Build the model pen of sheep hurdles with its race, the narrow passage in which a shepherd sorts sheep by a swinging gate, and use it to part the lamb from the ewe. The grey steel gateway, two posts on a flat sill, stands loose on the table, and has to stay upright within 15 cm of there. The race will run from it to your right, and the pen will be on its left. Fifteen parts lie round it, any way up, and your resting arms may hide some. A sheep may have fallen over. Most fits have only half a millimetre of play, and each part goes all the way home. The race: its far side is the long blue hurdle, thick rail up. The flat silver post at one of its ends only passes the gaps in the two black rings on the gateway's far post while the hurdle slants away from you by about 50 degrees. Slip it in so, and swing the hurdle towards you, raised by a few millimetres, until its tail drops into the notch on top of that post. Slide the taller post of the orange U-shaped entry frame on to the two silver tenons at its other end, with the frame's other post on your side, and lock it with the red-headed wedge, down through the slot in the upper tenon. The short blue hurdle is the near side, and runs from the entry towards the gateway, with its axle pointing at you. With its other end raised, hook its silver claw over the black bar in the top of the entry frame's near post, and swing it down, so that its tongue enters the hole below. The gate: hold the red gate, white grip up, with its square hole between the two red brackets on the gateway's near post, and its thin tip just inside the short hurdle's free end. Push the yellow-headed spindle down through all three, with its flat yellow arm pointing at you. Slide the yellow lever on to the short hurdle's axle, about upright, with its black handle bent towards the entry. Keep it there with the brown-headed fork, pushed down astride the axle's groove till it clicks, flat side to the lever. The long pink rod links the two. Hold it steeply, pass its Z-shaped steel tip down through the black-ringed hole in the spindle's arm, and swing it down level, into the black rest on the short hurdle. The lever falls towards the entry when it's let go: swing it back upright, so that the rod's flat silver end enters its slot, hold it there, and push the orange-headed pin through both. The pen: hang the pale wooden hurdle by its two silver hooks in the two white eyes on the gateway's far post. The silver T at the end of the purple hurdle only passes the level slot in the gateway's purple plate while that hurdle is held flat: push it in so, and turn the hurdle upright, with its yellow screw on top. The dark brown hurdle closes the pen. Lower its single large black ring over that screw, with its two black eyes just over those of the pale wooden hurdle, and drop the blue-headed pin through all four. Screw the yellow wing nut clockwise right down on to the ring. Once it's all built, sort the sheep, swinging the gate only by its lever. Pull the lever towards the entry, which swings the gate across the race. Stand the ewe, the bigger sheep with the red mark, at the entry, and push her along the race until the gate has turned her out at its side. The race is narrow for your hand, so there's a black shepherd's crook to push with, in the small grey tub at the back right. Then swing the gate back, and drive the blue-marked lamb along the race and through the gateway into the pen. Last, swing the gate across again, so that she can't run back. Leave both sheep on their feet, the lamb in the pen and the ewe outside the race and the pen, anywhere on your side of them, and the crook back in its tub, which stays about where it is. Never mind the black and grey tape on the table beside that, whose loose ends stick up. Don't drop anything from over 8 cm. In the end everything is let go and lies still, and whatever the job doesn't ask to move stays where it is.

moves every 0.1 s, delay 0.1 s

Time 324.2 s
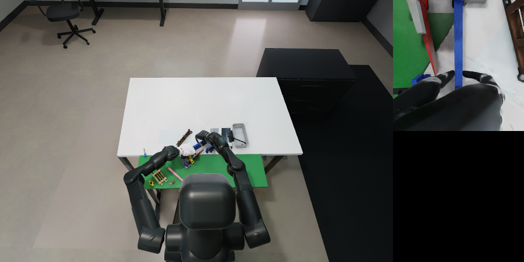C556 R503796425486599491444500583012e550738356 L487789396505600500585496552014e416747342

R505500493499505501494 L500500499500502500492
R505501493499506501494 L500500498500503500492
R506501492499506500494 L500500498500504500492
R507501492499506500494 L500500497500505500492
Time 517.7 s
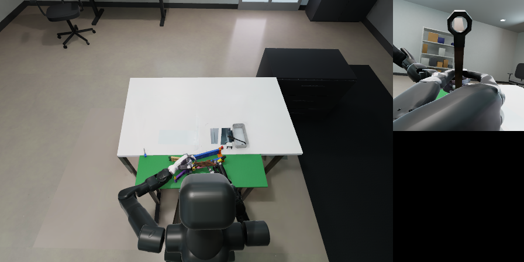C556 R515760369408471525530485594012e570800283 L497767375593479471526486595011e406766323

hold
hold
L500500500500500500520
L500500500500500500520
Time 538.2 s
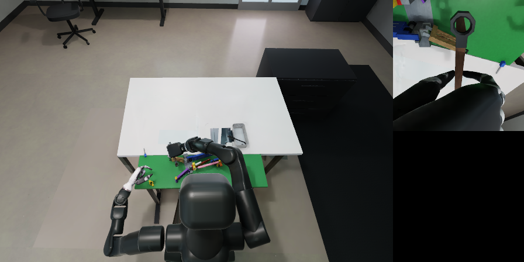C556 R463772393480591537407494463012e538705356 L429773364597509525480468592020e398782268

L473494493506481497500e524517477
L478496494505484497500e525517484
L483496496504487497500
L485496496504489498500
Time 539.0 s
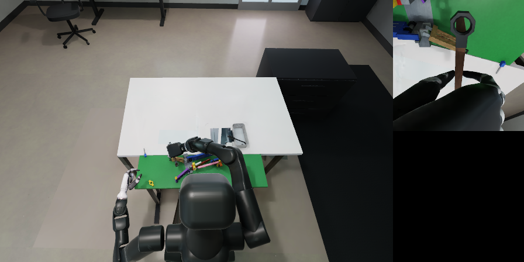C556 R463772393480591537407494463012e538705356 L416768361584499555450459576020e408789258

hold
hold
hold
R497502494500499499494
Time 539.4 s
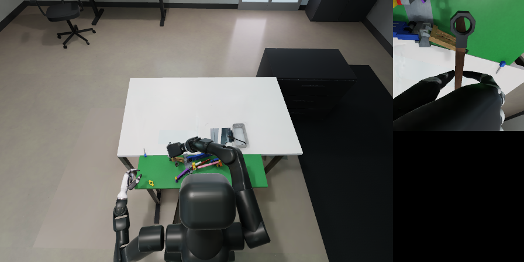C556 R463772393480591537407494463012e538705356 L416768361584499555450459576020e408789258

R495504487500496498494
R493505483499495498494
R492503484499495498494
R492503485500494497494e485492494
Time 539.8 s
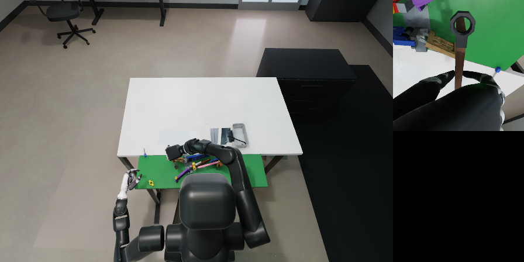C556 R461773389480592535409495460012e537705355 L416768361584500555450459576020e408789258

R492504484500494497494e482490493
R491503484500494497494
R491502484500494497494
R494508490500496498494
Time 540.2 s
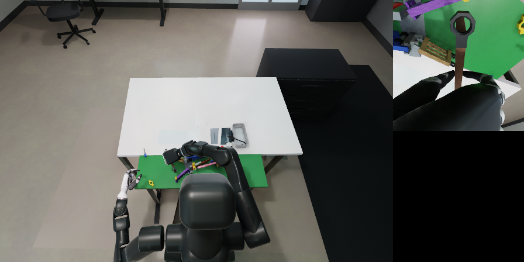C556 R458775383481593532412498453012e531703353 L416768361584500555450459576020e408789258

R497514495
R500517498
R501516499e493506498
R500513500e492504498
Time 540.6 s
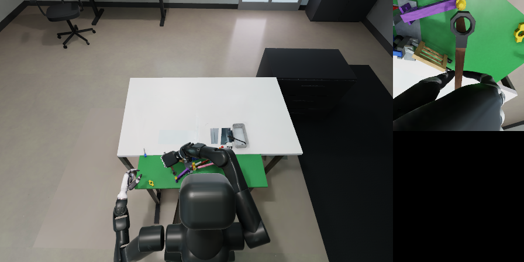C556 R457778380481593532413500450012e529705353 L416768361584500555450459576020e408789258

R500508501
R499505501
R499506501
R499508500
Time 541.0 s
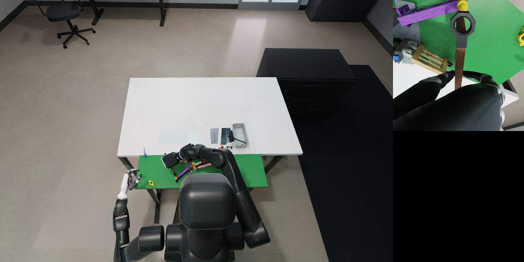C556 R457782380482593532413500450012e527706352 L416768361584500555450459576020e408789258

R499509500
R500507500
R500505500e495500498
R500502500e496498498
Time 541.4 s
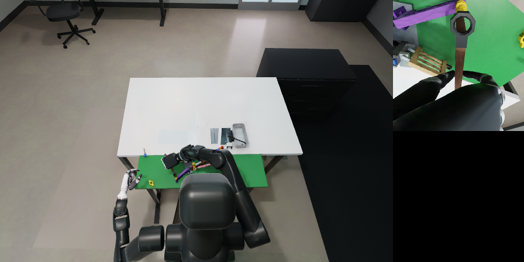C556 R457785380481593531413499450012e527708352 L416768361584500555450459576020e408789258

hold
R499498501
R499499501
hold
R501501501501501501494
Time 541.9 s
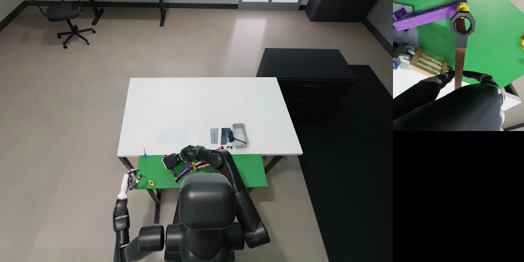C556 R458786380482593531413500450012e526709352 L416768361584500555450459576020e408789258

R503504501501502501494
R504506499500502500494
R504507499499503500494
R504507499499503501494
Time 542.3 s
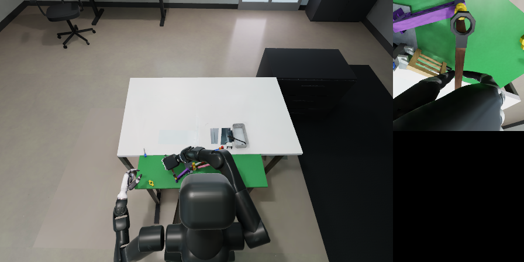C556 R457787380481593533413499451012e526708352 L416768361584500555450459576020e408789258

R503507499
R503505499
R502503500
R501502500
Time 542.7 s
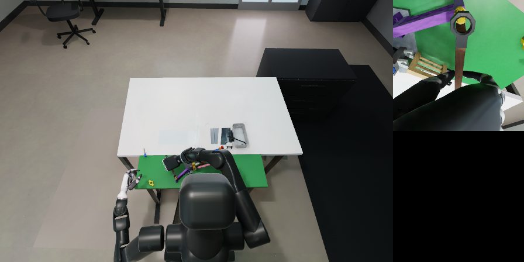C556 R458788379481593533412498452012e527709353 L416768361584500555450459576021e408789258

R501501501
R501501501
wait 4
R500502499
R499504498500499500494
R499504498
R499504499
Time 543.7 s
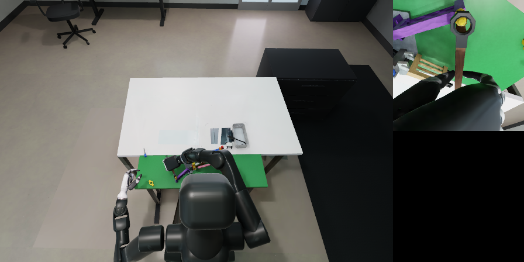C556 R458789379481593532412498453012e527710353 L416768361584500555450459576021e408789258

R499504500
R500505500
R499505499
R499504499
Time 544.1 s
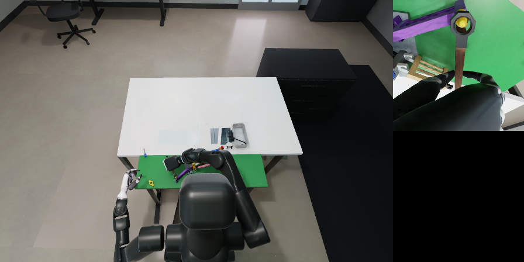C556 R458791379481593532411498454012e527711353 L416768361584500555450459576021e408789258

R499504499
R499505500
R500505500
R499505499
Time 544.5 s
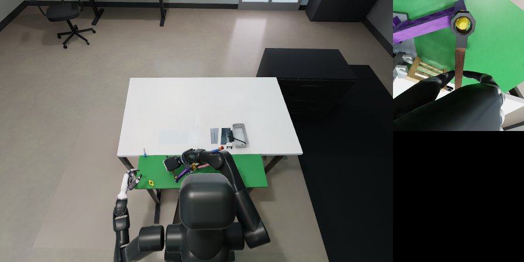C556 R458792380481593532411498454012e527712353 L416768361584500555450459576021e408790258

R499505499
R500506499
R500507498
R500507498
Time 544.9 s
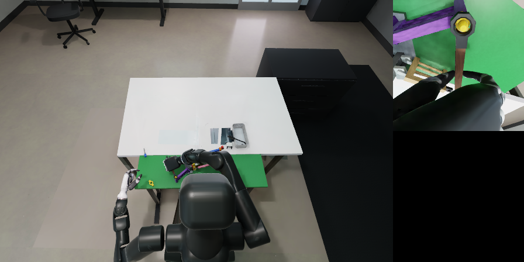C556 R458793380480593532411497454012e527713353 L416768361584500555450459576021e408790258

R500506498
R501505498
hold
hold
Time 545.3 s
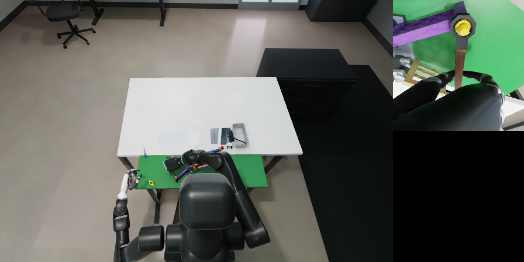C556 R458795379481593532411498454012e527715353 L416768361584500555450459576021e408790258

hold
R501500502501502500494
R503499504500505500494
R504498503500507500494
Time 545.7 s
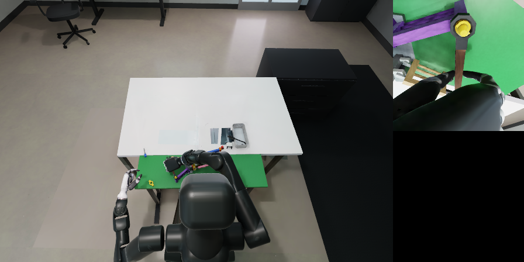C556 R458795380481592533411498454012e527715353 L416768361584500555450459576021e408790258

R504498503500507500494
R504500501499506500494
R504500501499506500494
R503502499499503500494
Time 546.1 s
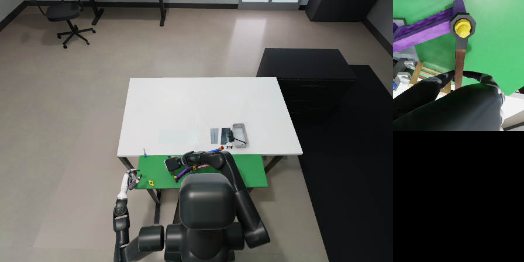C556 R459795381484592534407497463012e528714354 L416768361584500555450459576021e408790258

R501503497
R500503498
R500503498
R500503498
R501503499
R501502499
R501502499
R501502499
R501502499
R501502499
hold
R502500500501501500494
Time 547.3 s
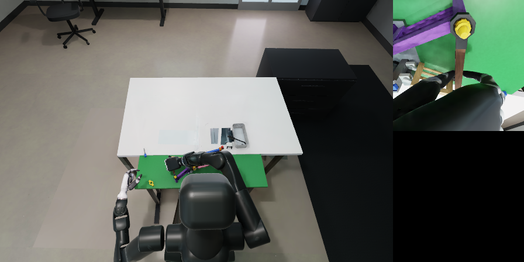C556 R459795381484592535407497465012e529714354 L416768361584500555450459576021e408790258

R502498501502502500494
R502498500501502501494
R501498499501501501494
R500499498
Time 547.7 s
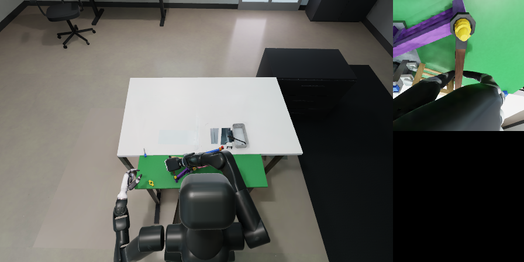C556 R460796381484592537406497466012e529714354 L416768361584500555450459576021e408790258

R499501497
R499502498
R499502499
hold
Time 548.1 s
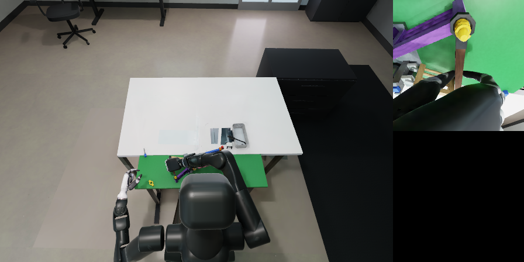C556 R460796381484591537406497467012e529713354 L416768361584500555450459576021e408790258

hold
hold
hold
R500499500
R501498501
R501498501
R500498501
R500498501
R500498501
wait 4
R500499500500500500520
R500499500500500500520
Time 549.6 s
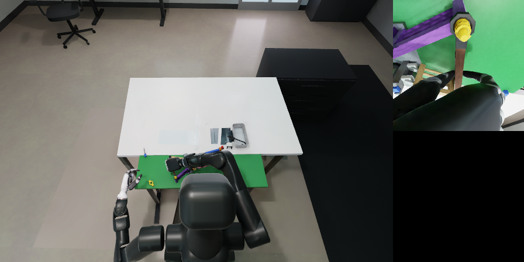C556 R460796381484591537406497467012e529714354 L416768361584500555450459576021e408790258

R500499499500500500513
hold
hold
hold
